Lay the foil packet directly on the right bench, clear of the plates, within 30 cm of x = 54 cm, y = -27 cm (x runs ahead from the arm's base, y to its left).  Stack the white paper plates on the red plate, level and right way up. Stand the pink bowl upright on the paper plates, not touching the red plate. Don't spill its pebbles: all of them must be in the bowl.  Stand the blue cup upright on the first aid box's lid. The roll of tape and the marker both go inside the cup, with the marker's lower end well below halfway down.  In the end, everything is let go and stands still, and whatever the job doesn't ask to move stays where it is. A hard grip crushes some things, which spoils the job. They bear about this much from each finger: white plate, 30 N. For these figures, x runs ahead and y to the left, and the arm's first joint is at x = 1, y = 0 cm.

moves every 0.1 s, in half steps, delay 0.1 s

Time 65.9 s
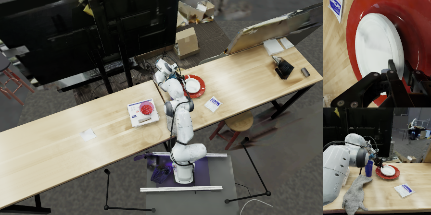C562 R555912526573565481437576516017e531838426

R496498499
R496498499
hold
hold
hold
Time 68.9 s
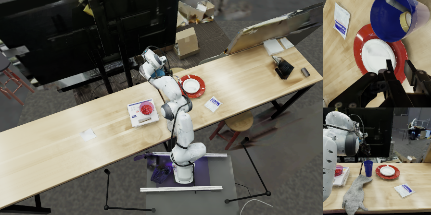C562 R517873508558580485424560524024e526815410

R365486367503510525500
R366506369505510526500
R364518375507508526500
R367532378507508526500
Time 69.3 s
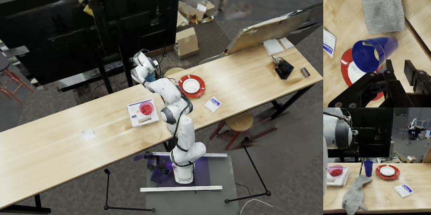C562 R495870490547587486418549529024e525805400

R369540379506508528500
R370548382508510529500
R372550382508510529500
R384546394507510526500
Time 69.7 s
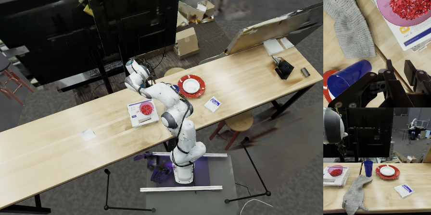C562 R473876474535593488413537533024e525798391

R396542402505510526500
R424532426505508521500
R444524444504508517500
R470514467502506511500
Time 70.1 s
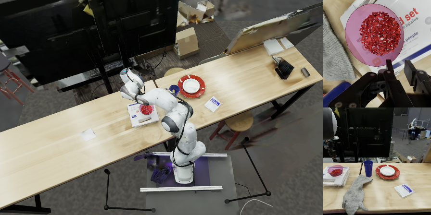C562 R459882462527596491411528536024e525795385

R485506484498506510500
R492502493497504507500
R493502497497504507500
R494502498497504507500
